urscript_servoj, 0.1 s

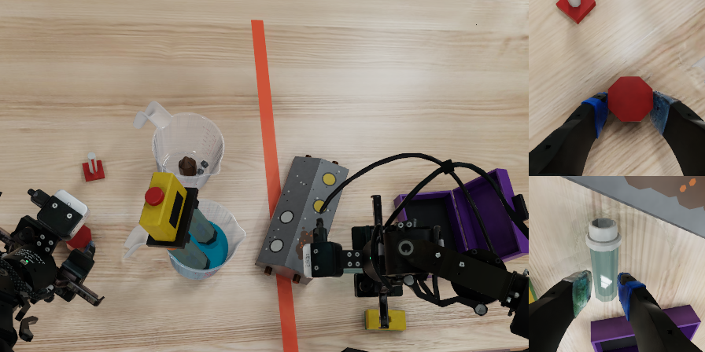R joints 23 30 -69 85 9 25 -62, 216 -110 15, 17 -6 -98, 98 -2 18, 20. L joints -9 -48 42 47 -26 -32 -15, 264 269 13, 55 -42 -73, -61 -80 0, 32. Camera 1 202 865, 37 -20 -91, -8 -98 18
servoj([0.3949, 0.5246, -1.2121, 1.4749, 0.1562, 0.4340, -1.0832]) # right
rq_move(200) # right
servoj([-0.1527, -0.8384, 0.7283, 0.8238, -0.4579, -0.5538, -0.2567]) # left
rq_move(167) # left

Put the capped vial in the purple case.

servoj([0.3949, 0.5632, -1.1865, 1.5531, 0.2135, 0.4319, -1.1145]) # right
rq_move(255) # right
servoj([-0.1094, -0.9137, 0.6993, 0.9449, -0.5374, -0.5531, -0.1881]) # left
rq_move(255) # left
